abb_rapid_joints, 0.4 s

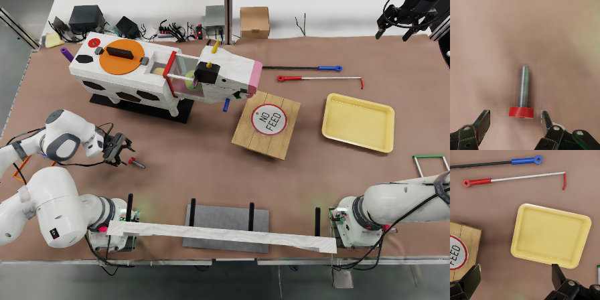R joints -2 -2 -2 -95 3 89 1, 533 -544 446, -8 5 -100, -7 -100 -4, 84. L joints -61 -66 101 -168 69 127 80, 255 483 42, -13 -36 -92, -92 38 -2, 63. Camera -85 10 1040, 35 2 -94, 0 -100 -2
T_ROB_R: MoveAbsJ [-1.5,-2.3,-2.5,-94.9,3.4,89.1,1.4], vmax, fine, tool0;
T_ROB_R: g_MoveTo 84.2;
T_ROB_L: MoveAbsJ [-61.3,-66.0,100.9,-168.1,69.0,127.3,79.5], vmax, fine, tool0;
T_ROB_L: g_MoveTo 63.3;

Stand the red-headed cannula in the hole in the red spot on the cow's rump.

T_ROB_L: MoveAbsJ [-64.2,-65.7,105.5,-167.6,73.8,129.0,76.5], vmax, fine, tool0;
T_ROB_L: g_MoveTo 52.1;
